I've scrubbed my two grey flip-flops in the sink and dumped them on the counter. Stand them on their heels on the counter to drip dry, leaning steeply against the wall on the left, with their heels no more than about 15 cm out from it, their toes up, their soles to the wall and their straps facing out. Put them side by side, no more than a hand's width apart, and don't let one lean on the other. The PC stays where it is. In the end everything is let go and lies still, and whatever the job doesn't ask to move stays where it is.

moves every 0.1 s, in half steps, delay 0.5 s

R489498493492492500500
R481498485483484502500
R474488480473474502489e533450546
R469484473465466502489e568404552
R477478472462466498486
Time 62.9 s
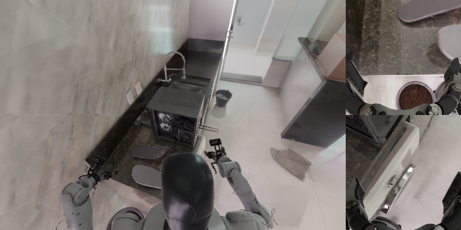C546 R563732388488555583599499515121e610745288 L391727356524555580594507468121e396738247

R486480470461468493492
R481478467460470495488e547364545
R475476466460472497492
R455476472459482507484
R428476476457492517488
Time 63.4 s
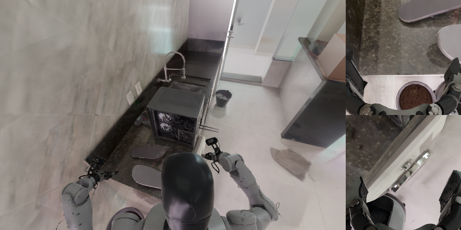C546 R554732381468572562592509537110e616734296 L391727356524555580594507468121e396738247

R403488495466506531484
R391498510477518540490
R391514521482526545487e476540515
R393520529486528546492e474552508
R399528537488530542490
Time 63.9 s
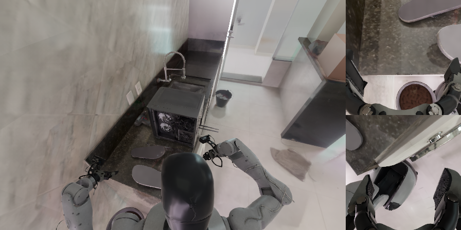C546 R544728370454587520580531551091e623708308 L391727356524555580594507468121e396738247

R395528538488530544493
R395528540490530547490
R393530540490528547493
R388530541489526549491
R386528542491524551493
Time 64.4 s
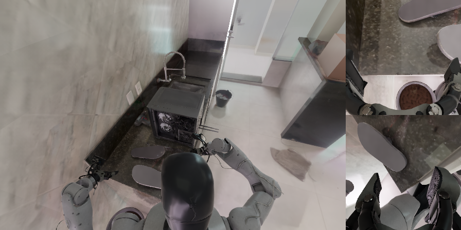C546 R515729377426564521568569526070e614717314 L391727356524555580594507468121e396738247

R409524531491518539493
R432522520491514529500e422556481
R462510512497508516500e452534485
R481506504496502507500
R497498503
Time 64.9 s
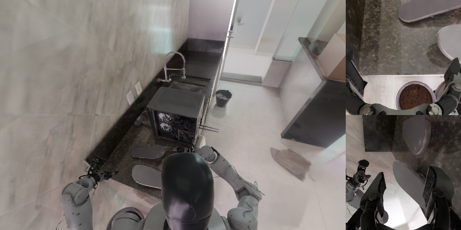C546 R491734389414535538541591508057e599737313 L391727356524555580594507468121e396738247

hold
hold
hold
R500534502
R500568502
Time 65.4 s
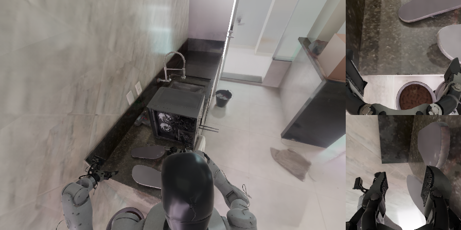C546 R479737393413522544525597502052e586747310 L391727356524555580594507468121e396738247

R498596500
R494594501498500500500
R475572511
R455550517
R442524522
R439512525e437498523
R452508520e449498517
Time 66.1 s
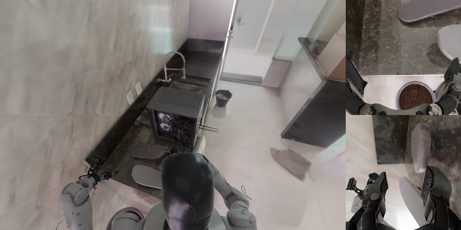C546 R479749394413520544524597503052e585749308 L391727356524555580594507468121e396738247

R466502515
R483500511
R489500504
R494500501
hold
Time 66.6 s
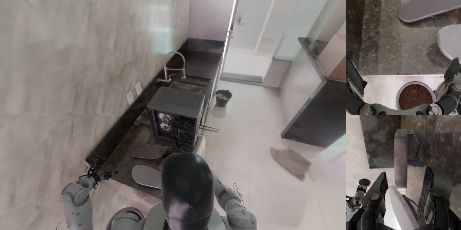C546 R469759398413521544525597502052e576750310 L391727356524555580594507468121e396738247

hold
hold
R498500500502500500460
R498500500500500500460
R500500500500500500460
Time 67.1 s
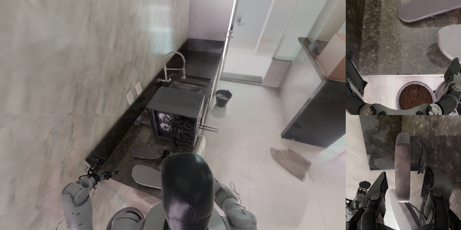C546 R465759400413521544524597502052e571749312 L391727356524555580594507468121e396738247

R500498500500500500478
R500498500500500500483
R500498500500500500483
R500496500500500500483
hold
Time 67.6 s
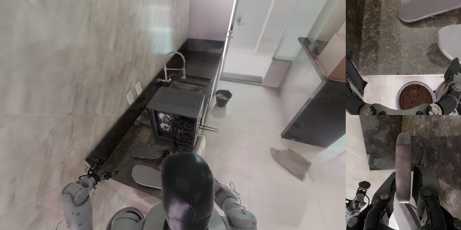C546 R465759400413521544524597502019e571749312 L391727356524555580594507468121e396738247

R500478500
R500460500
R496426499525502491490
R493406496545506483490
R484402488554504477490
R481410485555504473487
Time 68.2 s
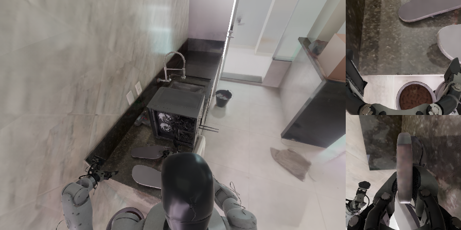C546 R465759400413521544525597502017e571749312 L391727356524555580594507468121e396738247

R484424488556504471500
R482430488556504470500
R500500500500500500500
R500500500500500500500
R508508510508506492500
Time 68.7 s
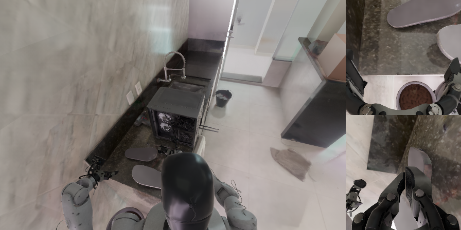C546 R463740399417518553538588529000e574746315 L391727356524555580594507468121e396738247

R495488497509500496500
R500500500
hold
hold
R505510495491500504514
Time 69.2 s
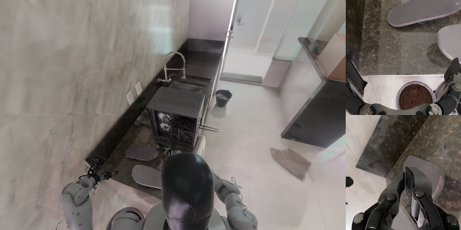C546 R462732399421515559549574546000e575743319 L391727356524555580594507468121e396738247

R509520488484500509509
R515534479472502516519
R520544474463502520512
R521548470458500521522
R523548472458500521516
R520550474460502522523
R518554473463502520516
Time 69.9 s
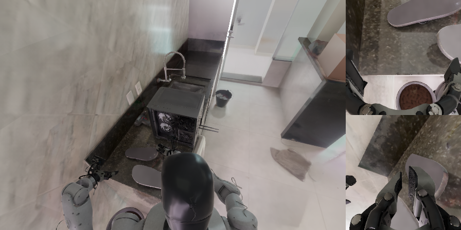C546 R462734396420516558545580540012e576745316 L391727356524555580594507468121e396738247

R501562488472502514513
R485568503484500509506
R465556517493500503500
R452540522e447502509
R442518528e436494519
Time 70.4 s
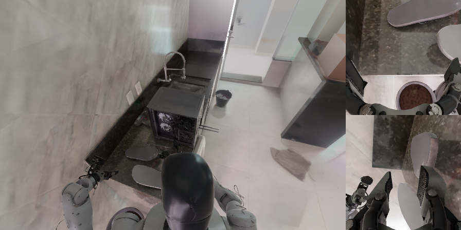C546 R466745389417519552529595511042e576752307 L391727356524555580594507468121e396738247

R442510530
R457506525
R468504515
R483502511
R488502506
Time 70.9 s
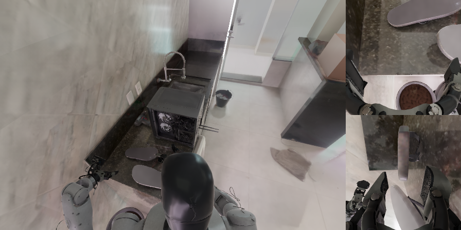C546 R460758392416521550525597502051e570754305 L391727356524555580594507468121e396738247

R495500503
hold
hold
hold
hold
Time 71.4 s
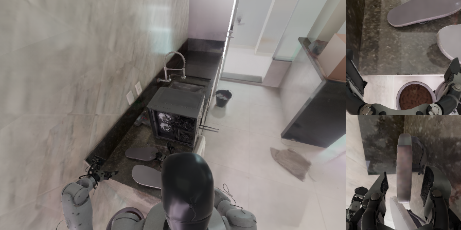C546 R452759396416520550525597502051e561752309 L391727356524555580594507468121e396738247

R500500500498500500460
R500500500498500500460
R500498500500500502460
R500496500500500502479
R502498500500500500483
R500498500500500500483
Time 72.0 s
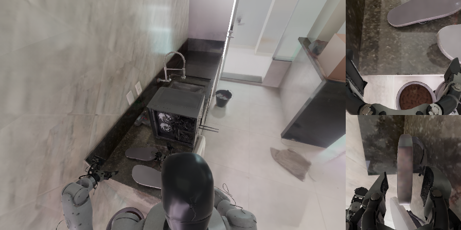C546 R452759397416521550525597502046e561752309 L391727356524555580594507468121e396738247

R500496500500500500483
hold
R500486500
R500478500
R500472500
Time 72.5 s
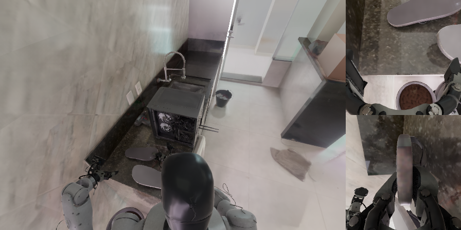C546 R452759397416521550525597501017e560751309 L391727356524555580594507468121e396738247

R502472502
R502482502
R502490502
hold
hold
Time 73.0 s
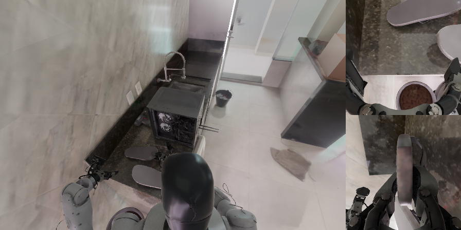C546 R451757396416521550525597501017e560751309 L391727356524555580594507468121e396738247

R504494501512498494490
R508488500523496491490
R513482495537492482490
R516478491545488475490
R518474492549486474490
R520476494551486474490
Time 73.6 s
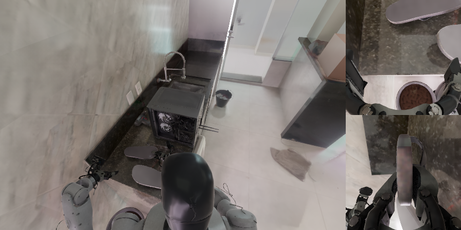C546 R452753397416521550525597503017e561751310 L391727356524555580594507468121e396738247

R522480495550486476490
R522480493550484478490
R522482493550482478490
R522484495550482478490
R521488497549482480490e528480510
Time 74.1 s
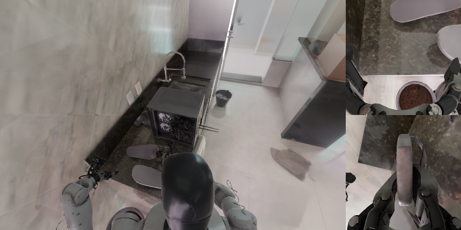C546 R455748396415517550539584538017e570747315 L391727356524555580594507468121e396738247

R521488497549482480490e526482510
R523492497547482482490
R525492499549482482490
R525500499549480482490
R523502499549480484490
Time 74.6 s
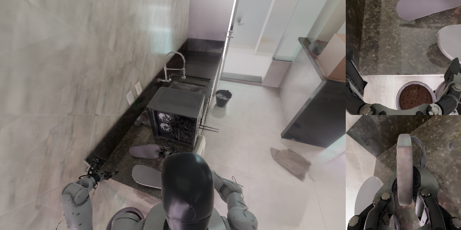C546 R460742394410512542542549576017e580741319 L391727356524555580594507468121e396738247

R524506501548482486490
R523506499550482487490
R523510499550482487490
R523512499550480489490
R523518499550482489490
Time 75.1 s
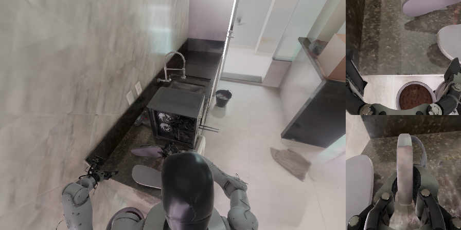C546 R464739391405509529530504595017e586736322 L391727356524555580594507468121e396738247

R523520499550482489490
R523522497551482491490
R523522499551484493490e505490505
R523526499551486491490e505492503
R521526499551486491490
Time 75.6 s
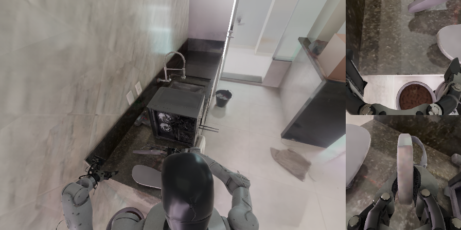C546 R469740389402509516511458590017e589730325 L391727356524555580594507468121e396738247

R521530497553486491490
R523532497553488491490
R524534495553488493490
R521532497553490493490
R521536497553492493490
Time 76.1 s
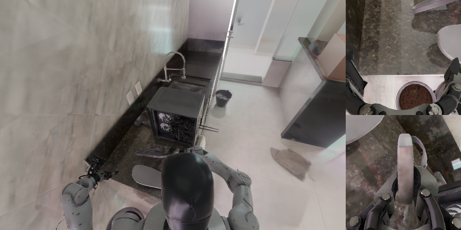C546 R474745387401512505494421561017e591727327 L391727356524555580594507468121e396738247

R522534495552492495490
R513538495533494497490
R507544497513498499490
R502532498
R500514498
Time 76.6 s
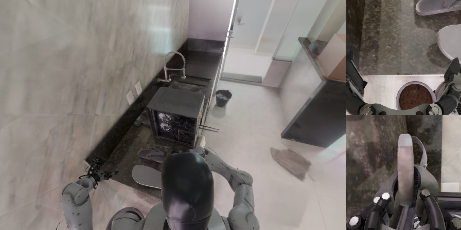C546 R479753385401516501484402515017e593725327 L391727356524555580594507468121e396738247

R498502498
hold
hold
R500502500500500500535
R500502500500500500535
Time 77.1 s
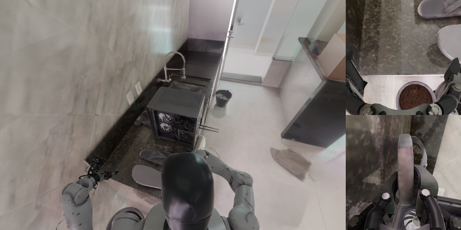C546 R481760385402518502482402495017e593726326 L391727356524555580594507468121e396738247

R500502500500500500529
R500502500500500500510
hold
hold
hold
hold
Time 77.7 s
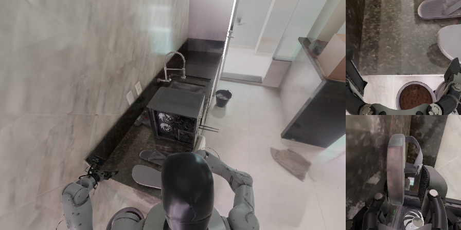C546 R481760385402517502482402494045e593726326 L391727356524555580594507468121e396738247

R525500499
R548500498
R566490500 L515502505502510509500e483472476
R567478501 L531506509505520515500e476462472
R563442504496506501500 L553518512504532530500
R558414507493510505500 L566518517506540536500
R564420508483524513509 L575512521508544539500
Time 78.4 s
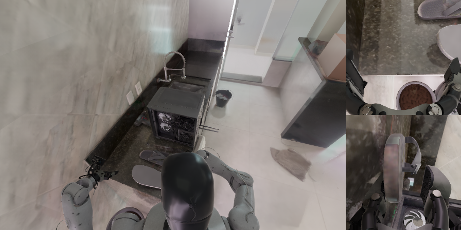C546 R484761384402518501482402494051e595725325 L391727356524555580594507468121e395737247

R572450508469538518509 L575510521508544539500e469468522
R575478503461544518512 L575510521508544539500e460458524
R573484504461544520508 L574514517503544540500
R568486507461542520511 L573512514501546539500
R566488509461542520508 L570506516501546539500
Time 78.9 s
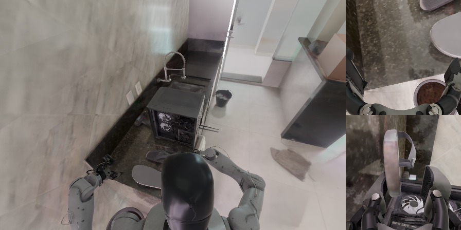C546 R498749384401515506485401501052e607721319 L402730359531557576580529447121e390732246

R561490512461542520511 L566506515499546539500e445398553
R557492513461542520508 L565508512499546541500e444364557
R552492514461542520511 L557514511495546540500
R550492513460542522507 L553514510493546539500
R549490511462542522510 L539512511493546541500
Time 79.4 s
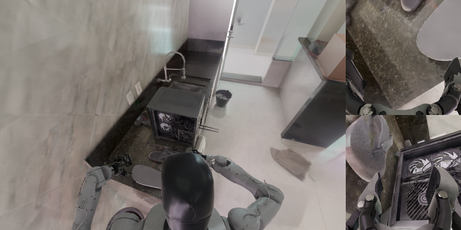C546 R515743388409505540510407536070e622719304 L420733364538566565539553424121e382720255

R547490509462540522507 L547522509490554547500e574268609
R547486502462540522511 L558530507486558544500e586352618
R549484501463542520508 L552524507488552536500
R551480493463540520511 L542520512489550532500
R554476489464540523508 L544518514489550530500
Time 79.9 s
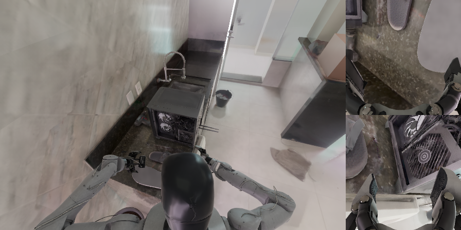C546 R530741393430510570546430555085e628715294 L435733367539577550492557418121e374681270

R559470484466542523511 L543520518489550530500e601450582
R560468481467542521508 L543520518490552528500e610456576
R563464477467542521511 L536524522491552529500
R564462478467542521508 L537528525492552525500
R551464483474534517508e502494498 L541532530495554523500
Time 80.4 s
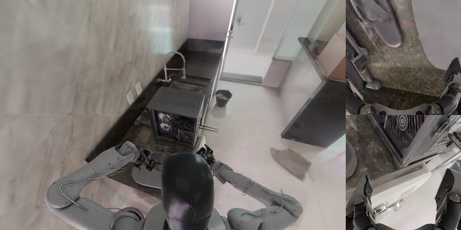C546 R543740394457528586578463551101e631711290 L447738369528593525438538431121e393646294

R537468490483526513505e500500502 L540534533495554523500
R515484495492512508500 L541538538499554522500
R502492498 L541540544501554523500
R500494500 L544542543503554523500
L545542545507554524500
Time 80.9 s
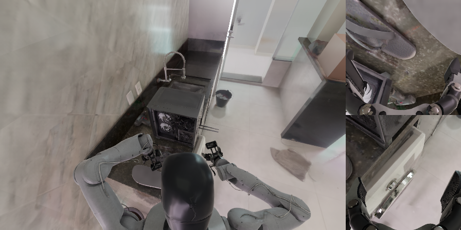C546 R561734388486553584598495520117e633706288 L458744375511599507405513472121e418640313

L536534533506540518500
L526526522503528513500
L513514515503516507500
L507508506501508504500
L502502502
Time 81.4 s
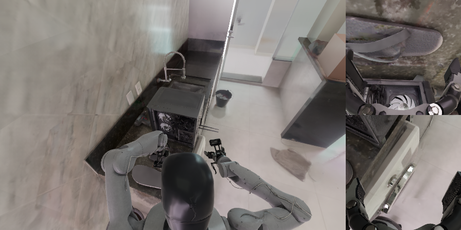C546 R563732387488555583599499515119e633706288 L467752386496600507401495516121e437645323

hold
hold
hold
L529504498500496500500
L560506497500490500500
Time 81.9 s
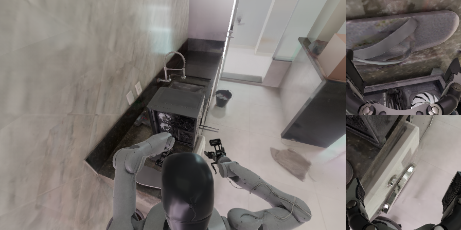C546 R563732387488555583599499515119e633706288 L472756390489599511407486533121e446649326

L581506496498490498500
L579506495498490500500
L562522499500492500500
L549538501500494498500
L520552502
L503556503
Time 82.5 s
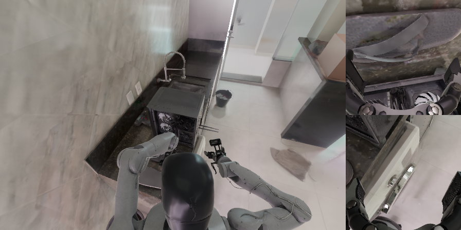C546 R563732387488555583599499515119e633706288 L479756390488599511405486529121e451651327

L493546503
L495532503e489528514
L497518503e487520511
L500512498
hold
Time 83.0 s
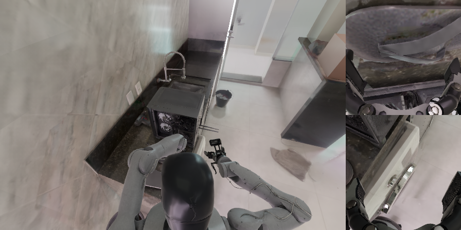C546 R563732387488555583599499515119e633706288 L490764390488599510404486524121e459659330

hold
hold
hold
L500498502500500500460
L500498502500500500460
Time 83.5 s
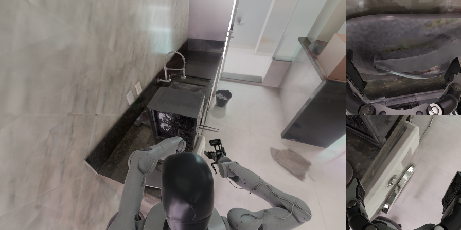C546 R563732387488555583599499515119e633706288 L489770390488599509404486524121e457664332

L500498500500500500460
L500500498500500500460
L500498500500500500460
L500498500500500502460
L500498498500500500460e489506504
L500498500e487506505
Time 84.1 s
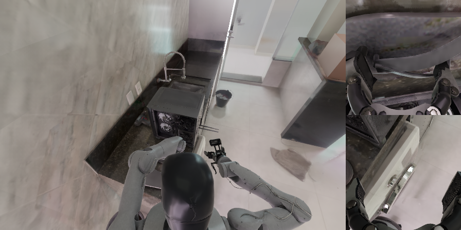C546 R563732387488555583599499515119e633706288 L489770391488599510404486524087e457665332

L500482498
L500464500
L480432514510488492490
L460414524520476482490
L436414537527466473490
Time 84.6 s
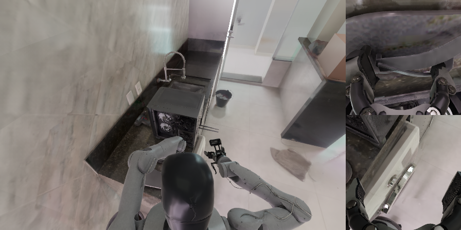C546 R563732387488555583599499515119e633706288 L489770391488599510404486524083e456664332

L431424536529460470490
L424428536528456467490
L431426534524458464490
L430422538522456464490
L431422536522454464490e411486449
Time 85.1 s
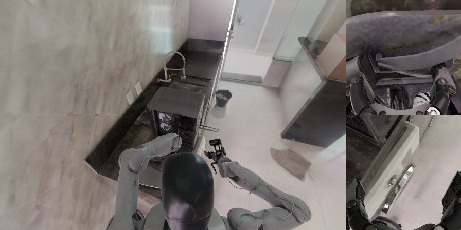C546 R563732387488555583599499515119e633706288 L484758393495598517401493511083e445656329

L431420534520452467490e431484450
L429420533517450471490
L431424532516448473490
L432426528516446475490
L435430524513446480490e484482470
